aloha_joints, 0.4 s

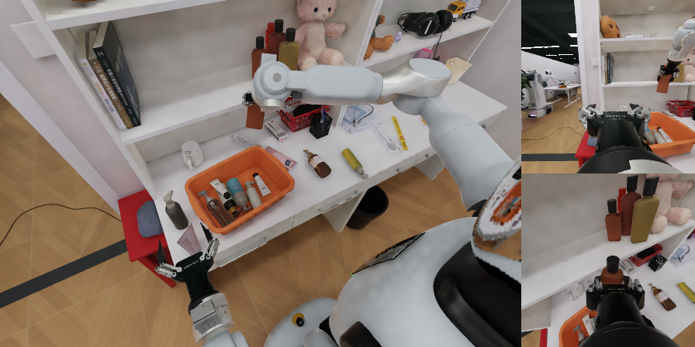R joints 28 67 -58 84 140 2 87, 692 -132 367, 65 -27 -71, -50 -85 -14, 63. L joints 113 -79 -52 -144 -22 15 7, 408 274 332, 99 -9 -6, -9 -100 -1, 102. Camera 86 246 895, 51 -33 -79, -55 -84 0
[1.967, -1.383, -0.911, -2.507, -0.382, 0.267, 0.123, 1.00, 0.491, 1.168, -1.012, 1.463, 2.440, 0.028, 1.524, 0.62]

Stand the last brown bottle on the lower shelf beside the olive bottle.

[1.967, -1.383, -0.911, -2.507, -0.382, 0.267, 0.123, 1.00, 0.762, 1.221, -1.284, 1.348, 2.542, -0.016, 1.526, 0.23]
